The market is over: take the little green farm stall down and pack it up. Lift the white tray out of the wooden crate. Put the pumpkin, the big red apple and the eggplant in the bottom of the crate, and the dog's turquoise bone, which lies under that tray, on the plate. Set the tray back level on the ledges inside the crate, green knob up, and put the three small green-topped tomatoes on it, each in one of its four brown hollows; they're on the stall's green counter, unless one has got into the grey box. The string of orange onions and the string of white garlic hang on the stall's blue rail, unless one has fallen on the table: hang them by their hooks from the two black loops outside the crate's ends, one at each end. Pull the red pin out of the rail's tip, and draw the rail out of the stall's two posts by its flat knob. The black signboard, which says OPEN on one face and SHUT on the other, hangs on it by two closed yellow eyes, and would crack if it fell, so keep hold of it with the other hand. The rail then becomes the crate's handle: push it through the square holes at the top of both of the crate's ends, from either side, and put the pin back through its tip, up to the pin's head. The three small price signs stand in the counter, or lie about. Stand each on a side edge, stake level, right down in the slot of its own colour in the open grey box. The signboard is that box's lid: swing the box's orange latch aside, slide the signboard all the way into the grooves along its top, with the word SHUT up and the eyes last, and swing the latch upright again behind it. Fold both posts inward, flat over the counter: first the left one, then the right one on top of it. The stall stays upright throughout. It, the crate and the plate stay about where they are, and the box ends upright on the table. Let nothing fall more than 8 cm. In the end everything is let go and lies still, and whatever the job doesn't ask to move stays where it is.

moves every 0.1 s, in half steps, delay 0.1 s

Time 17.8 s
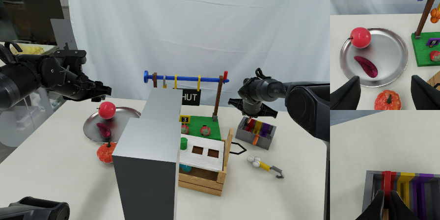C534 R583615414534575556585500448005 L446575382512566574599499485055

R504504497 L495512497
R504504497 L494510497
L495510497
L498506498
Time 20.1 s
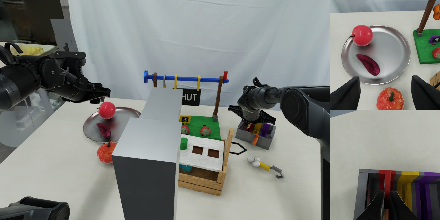C534 R585623415535575556585500447005 L445576382511567573599500485055

hold
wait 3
R500510498
R500520498
R500526498
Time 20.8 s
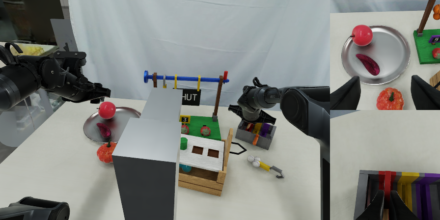C534 R586624415535574557585500447005 L445576382511567573599500485055

R499530496
R499530494
R499530494
R495530495496498501495
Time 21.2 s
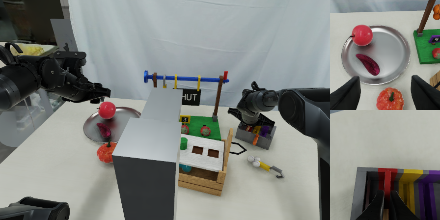C534 R586628415535574557585500447005 L445576382511567573599500485055

R494532497
R494524497
R495514497
R495506497500498500514
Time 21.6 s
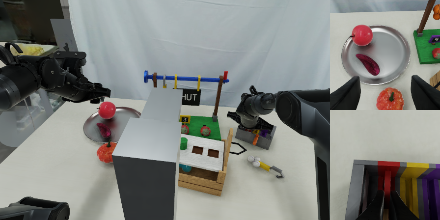C534 R586631415535575556585500447005 L445576382511567573599500485055

R495504497500498500508
R495504497
R493504495
R495504495
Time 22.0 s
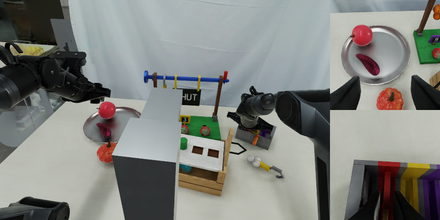C534 R586631415535575556585500447014 L445576382511567573599500485055

R495502497
hold
hold
hold
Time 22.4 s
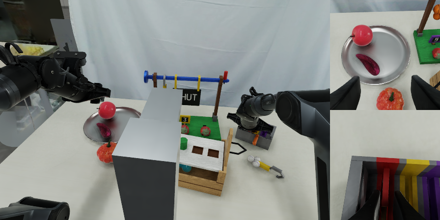C534 R585632414535575556585500448014 L445576382511567573599500485055

hold
R495480491
R487462482502502500500
R479446469
R472442458500502502500
R453446450494492501500
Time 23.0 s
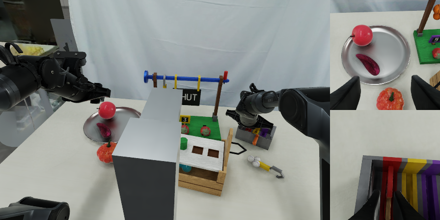C534 R581624411534574558586502449014 L445576382511567573599500485055

R432452447490482497500
R398448436483464494500
R377442426479450491500
R365438416476438489534
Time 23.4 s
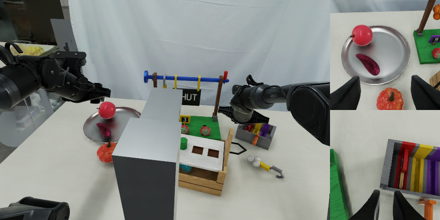C534 R569616404526576559592498461014 L445576382511567573599500485055

R362438412476430487535
R363442404480424487521
R364446398482420486500
R373458387485422494500
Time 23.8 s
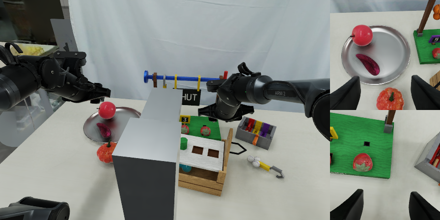C534 R545604390508581558599489502047 L445576382511567573599500485055

R380468379486426500500
R397484387487442508500
R411492397486456514500
R431502423486472516500
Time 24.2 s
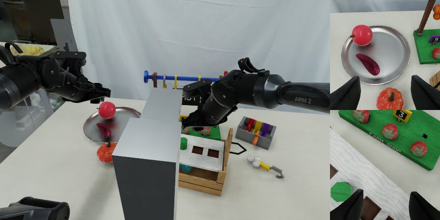C534 R525598372485584552591491541047 L445576382511567573599500485055

R446508443486482516500
R464520475491490509500
R477528497495496507500
R487520506
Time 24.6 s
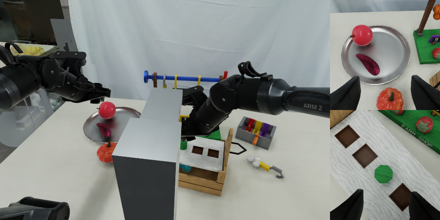C534 R517599364475586545586499550047 L445576382511567573599500485055

R491516505
R494508503
R494506503
R494506503
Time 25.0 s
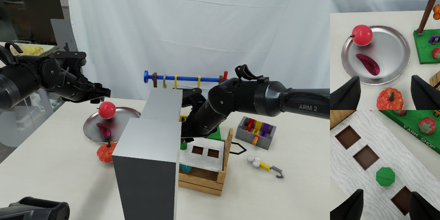C534 R516600364474586545586500551047 L445576382511567573599500485055

R494508503
R496504503
hold
hold
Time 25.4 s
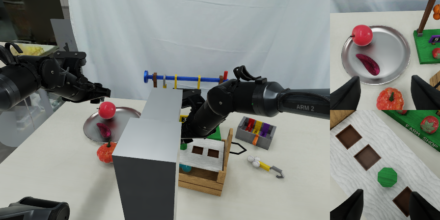C534 R516602364473586544586501551047 L445576382511567573599500485055

hold
hold
R495516511
R491534519
R486548526
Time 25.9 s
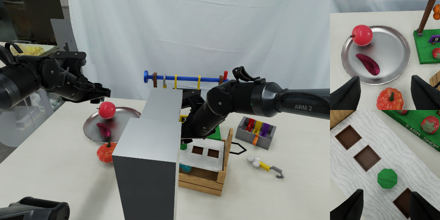C534 R515603365473586544586501551047 L445576382511567573599500485055

R486554528
R489548524
R493540521502502500500
R496524513
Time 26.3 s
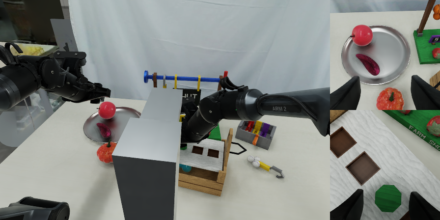C534 R512612370473586544586501551047 L445576382511567573599500485055

R501512504
R502504500
R504502497
R504502497500500498466
